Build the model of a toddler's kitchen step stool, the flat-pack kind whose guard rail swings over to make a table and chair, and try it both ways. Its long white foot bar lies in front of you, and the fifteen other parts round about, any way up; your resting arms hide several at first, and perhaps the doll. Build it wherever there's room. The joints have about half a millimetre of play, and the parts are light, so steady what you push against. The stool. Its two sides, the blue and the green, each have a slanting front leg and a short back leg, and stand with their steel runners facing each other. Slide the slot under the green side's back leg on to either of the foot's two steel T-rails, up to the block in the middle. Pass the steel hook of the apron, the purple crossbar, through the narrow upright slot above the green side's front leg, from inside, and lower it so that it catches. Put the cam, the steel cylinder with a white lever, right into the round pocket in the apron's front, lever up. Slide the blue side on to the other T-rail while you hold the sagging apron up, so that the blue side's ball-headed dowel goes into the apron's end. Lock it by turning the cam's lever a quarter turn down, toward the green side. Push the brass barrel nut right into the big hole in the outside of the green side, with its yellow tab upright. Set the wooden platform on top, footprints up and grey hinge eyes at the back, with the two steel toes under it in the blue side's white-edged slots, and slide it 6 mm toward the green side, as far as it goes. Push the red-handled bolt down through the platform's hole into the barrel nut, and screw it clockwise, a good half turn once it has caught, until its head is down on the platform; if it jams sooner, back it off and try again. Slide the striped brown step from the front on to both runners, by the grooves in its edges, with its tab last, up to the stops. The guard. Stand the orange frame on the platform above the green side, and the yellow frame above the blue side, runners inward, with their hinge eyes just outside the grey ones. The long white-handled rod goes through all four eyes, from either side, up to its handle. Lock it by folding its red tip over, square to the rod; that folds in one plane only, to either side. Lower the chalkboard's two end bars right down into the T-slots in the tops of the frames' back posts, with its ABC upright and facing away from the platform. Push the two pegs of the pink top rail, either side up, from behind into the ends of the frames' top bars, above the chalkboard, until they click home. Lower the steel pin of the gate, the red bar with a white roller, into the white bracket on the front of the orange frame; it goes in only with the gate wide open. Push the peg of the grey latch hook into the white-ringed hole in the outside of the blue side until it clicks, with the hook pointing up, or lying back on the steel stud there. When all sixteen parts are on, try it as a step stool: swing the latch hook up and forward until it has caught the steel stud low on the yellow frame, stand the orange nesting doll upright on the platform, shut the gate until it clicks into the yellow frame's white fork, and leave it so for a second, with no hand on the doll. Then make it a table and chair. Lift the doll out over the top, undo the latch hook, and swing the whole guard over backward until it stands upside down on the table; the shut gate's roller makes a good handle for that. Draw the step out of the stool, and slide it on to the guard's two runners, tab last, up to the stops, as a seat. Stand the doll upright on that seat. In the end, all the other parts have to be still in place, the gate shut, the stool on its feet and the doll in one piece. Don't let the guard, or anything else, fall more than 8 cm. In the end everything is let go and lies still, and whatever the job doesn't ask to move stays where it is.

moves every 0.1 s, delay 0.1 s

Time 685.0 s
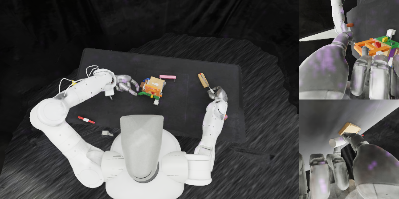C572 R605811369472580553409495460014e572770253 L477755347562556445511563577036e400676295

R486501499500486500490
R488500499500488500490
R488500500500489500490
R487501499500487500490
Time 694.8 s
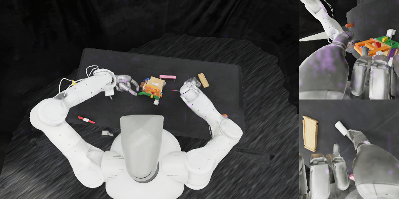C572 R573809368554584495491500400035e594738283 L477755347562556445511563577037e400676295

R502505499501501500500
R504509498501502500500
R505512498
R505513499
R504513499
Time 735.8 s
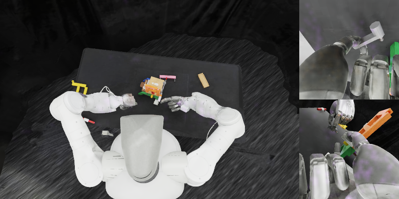C572 R517795343403485482516401498024e593720294 L465812341499599512584495555005e409695309

L514500495500499499497
L514500495
L513501494
L513501494501499499497
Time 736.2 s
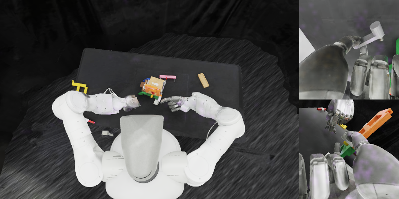C572 R517795343403485482516401498024e593720294 L470812338500599512583494555005e411695310

L513500495
L513500495
L514500495
L514500494501499499497
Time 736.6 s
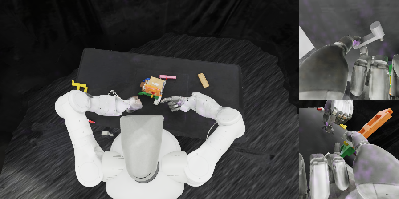C572 R517795343403485482516401498024e593720294 L476812336500599512582493556005e414696311

L513500494
L513501494
L513501495
L513500495
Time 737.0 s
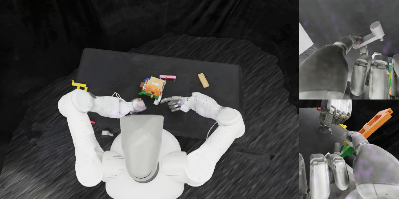C572 R517795343403485482516401498024e593720294 L481812333501599513582492557005e416697312

L513501495500499499497
L513502494
L512502494
L512502496501499499497
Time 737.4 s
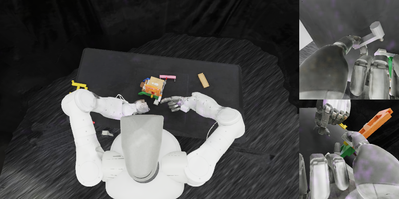C572 R517795343403485482516401498024e593720294 L486812331502599513581491557005e419698313

L510502496
L509501496
L508501497
L508501497
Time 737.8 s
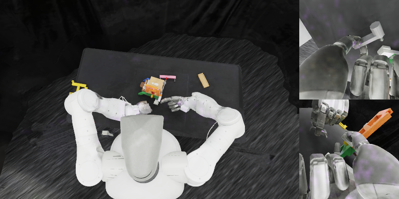C572 R517795343403485482516401498024e593720294 L490813329502599514581490558005e421700314

L506501498
L504503498
L503504499
L503504499
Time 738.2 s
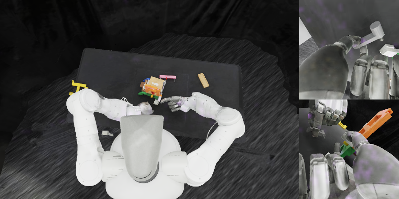C572 R517795343403485482516401498024e593720294 L493814328502599514581490558005e423701314

L503504499
L503504499
L503503500
L502502500e496506500
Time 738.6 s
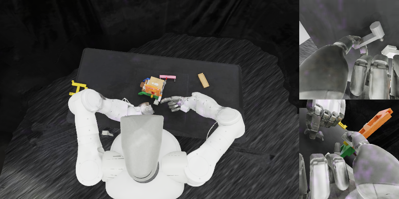C572 R517795343403485482516401498024e593720294 L493816328502599514581490558005e424703315

L502503500e496507500
L502504500500499499497
L502502499
L501501500
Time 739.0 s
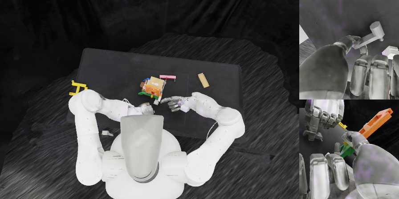C572 R517795343403485482516401498024e593720294 L494817327503599514580490559005e423705315

L500502500
L500503500
L501504500
L501503500
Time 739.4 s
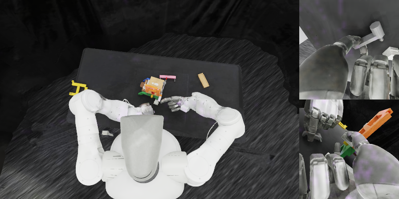C572 R517795343403485482516401498024e593720294 L494818327503599514580489559005e423706315

L500502500
L500502501e495505499
Le495505499
hold
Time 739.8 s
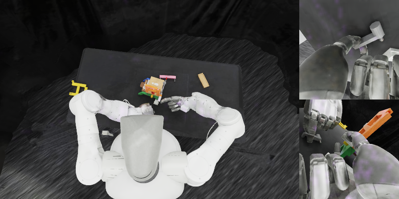C572 R517795343403485482516401498024e593720294 L494819327503599514580489559005e423707315

hold
hold
L500500500501500500514
L500500500501500500509
L500500500500500500505
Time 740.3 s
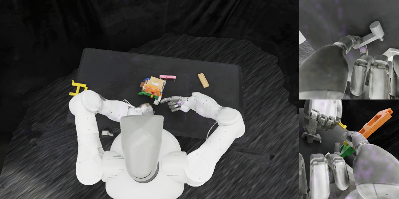C572 R517795343403485482516401498024e593720294 L494819328503599515580489559008e422708315

hold
hold
hold
L498498501500500500518
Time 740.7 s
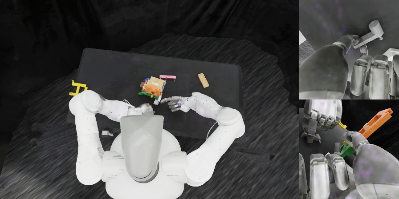C572 R517795343403485482516401498024e593720294 L494819327503599514580489559011e422708315

L496495502500500500518
L497496502500500500510
L499499500
hold
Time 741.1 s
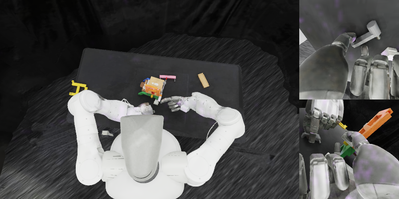C572 R517795343403485482516401498024e593720294 L494818328503599515580489559027e421706315

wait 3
L500497500
L500494500
L500490500
L500487499
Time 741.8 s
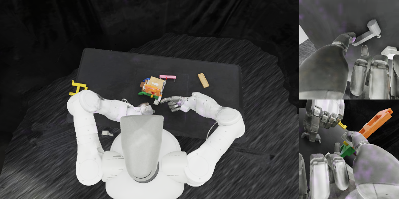C572 R517795343403485482516401498024e593720294 L493816328503599514580489559027e421705314

L500487499
L498487502
L496487504
L495487505
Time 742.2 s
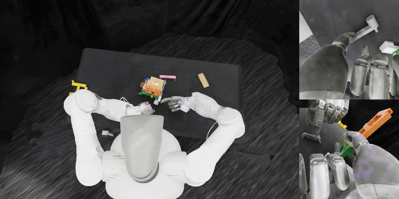C572 R517795343403485482516401498024e593720294 L493811328503599514580489559027e419701313

L496489504e489494495
L494490506e489496495
L493491508
L492492509
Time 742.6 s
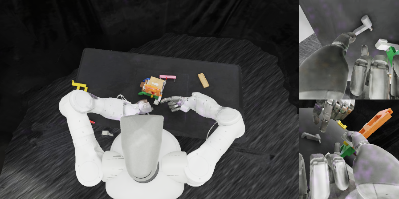C572 R517795343403485482516401498024e593720294 L491806330503599514580489559027e415698312

L492492508
L492492509
L492492509
L494494506
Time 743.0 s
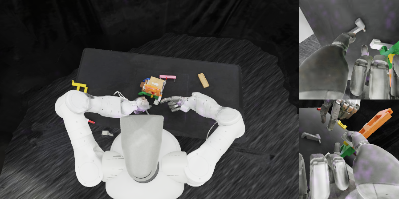C572 R517795343403485482516401498024e593720294 L487803334503599514580489559027e412695310

L494495506
L493494508
L492493509
L492493509
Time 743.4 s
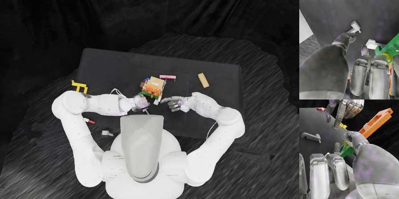C572 R517795343403485482516401498024e593720294 L485800337503599514580489559027e410693309

L492493509
L492492509
L495495506
L494496506
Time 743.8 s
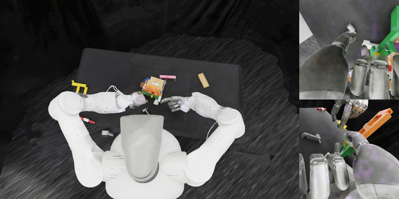C572 R517795343403485482516401498024e593720294 L482797341503599514580489559027e408691307

L493494508
L495495506
L498498502
hold
